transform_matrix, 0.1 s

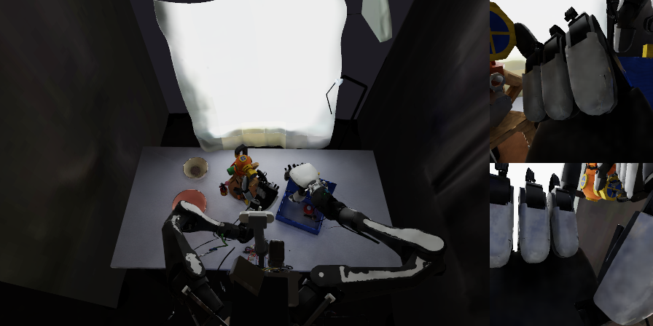R 394 -133 195, 2 66 -75, -94 -24 -23, 59, tips 31 117 77, 34 32 83, 22 77 10, 38 76 -3, 52 74 -17. L 435 16 208, 78 52 35, 56 -83 2, 40, tips 32 -101 75, 33 -35 78, 21 -71 12, 36 -70 -1, 51 -70 -13. Camera -127 9 1200, 53 3 -85, 4 -100 -2
right matrix: 0.333 -0.943 0.022 0.394 -0.714 -0.237 0.658 -0.133 -0.616 -0.235 -0.752 0.195; gripper: 0.059; thumb: 0.031 0.117 0.077; index: 0.034 0.032 0.083; middle: 0.022 0.077 0.010; ring: 0.038 0.076 -0.003; little: 0.052 0.074 -0.017
left matrix: -0.301 0.555 0.776 0.435 -0.182 -0.832 0.525 0.016 0.936 0.017 0.351 0.208; gripper: 0.040; thumb: 0.032 -0.101 0.075; index: 0.033 -0.035 0.078; middle: 0.021 -0.071 0.012; ring: 0.036 -0.070 -0.001; little: 0.051 -0.070 -0.013

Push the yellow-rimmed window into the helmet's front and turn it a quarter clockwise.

right matrix: 0.333 -0.943 0.022 0.394 -0.714 -0.237 0.659 -0.133 -0.616 -0.235 -0.752 0.195; gripper: 0.066; thumb: 0.031 0.116 0.077
left matrix: -0.303 0.557 0.774 0.438 -0.188 -0.831 0.524 0.019 0.934 0.013 0.357 0.209; gripper: 0.000
